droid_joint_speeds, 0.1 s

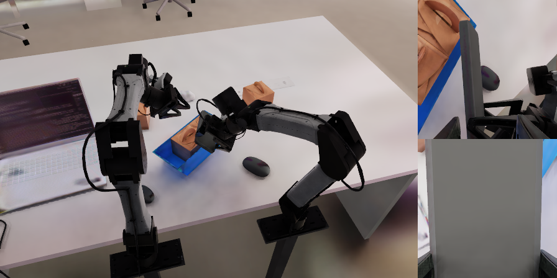R joints 32 73 54 -31 -8 65, 281 -25 166, 45 45 -77, -34 -71 -61, 76. L joints -11 99 97 -68 45 -9, 345 42 257, 11 -74 -67, -22 -67 70, 41. Camera -430 149 938, 67 -17 -73, -25 -97 -1

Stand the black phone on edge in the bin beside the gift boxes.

[0.00, -0.01, 0.00, 0.05, 0.01, 0.02, 0.64, 0.00, 0.00, 0.00, 0.00, 0.00, 0.00, 0.58]
